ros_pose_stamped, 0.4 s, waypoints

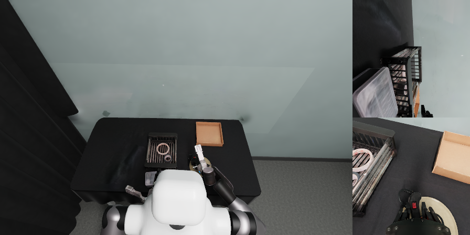R 455 -106 75, 74 24 -63, 31 -95 1, 24. L 328 126 120, 96 -6 -28, 28 -2 96, 21. Camera -125 4 1234, 63 2 -78, 4 -100 1
right_pose: {position: {x: 0.4549, y: -0.1062, z: 0.0748}, orientation: {x: -0.892, y: -0.145, z: -0.423, w: 0.066}}
right_gripper: {position: 0.0244}
left_pose: {position: {x: 0.3281, y: 0.1258, z: 0.1197}, orientation: {x: 0.584, y: 0.546, z: 0.412, w: 0.437}}
left_gripper: {position: 0.0209}

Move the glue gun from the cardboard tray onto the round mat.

right_pose: {position: {x: 0.4494, y: -0.1065, z: 0.0379}, orientation: {x: -0.894, y: -0.147, z: -0.418, w: 0.064}}
right_gripper: {position: 0.0000}
left_pose: {position: {x: 0.3282, y: 0.1259, z: 0.1196}, orientation: {x: 0.584, y: 0.546, z: 0.412, w: 0.437}}
left_gripper: {position: 0.0207}
